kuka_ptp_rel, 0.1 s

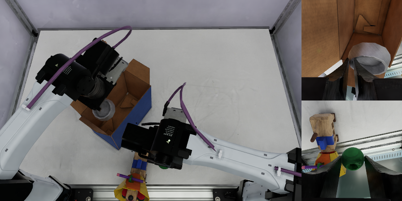R joints 71 94 90 -84 17 83, 107 -38 183, 28 -7 -96, -22 -98 1, 42. L joints -34 90 98 -81 -11 2, 262 170 243, 35 -1 -94, -53 -82 -19, 8. Camera -25 -3 869, 42 1 -91, 0 -100 -1

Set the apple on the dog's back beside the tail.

R: PTP_REL {A1 0.02, A2 0.00, A3 0.00, A4 -0.02, A5 0.09, A6 0.02}
R: GRIP(31.6)
L: PTP_REL {A1 -0.04, A2 0.34, A3 -0.18, A4 -0.01, A5 0.00, A6 0.06}
L: GRIP(0.0)
